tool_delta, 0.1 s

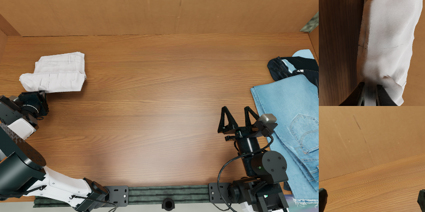R 241 560 197, -16 1 99, 91 38 14, 88. L -480 714 328, -6 51 86, -5 -86 50, 9. Camera 801, 0 94 35, 100 0 0

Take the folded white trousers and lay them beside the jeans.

R524486506500503515500 L485569476485496501491
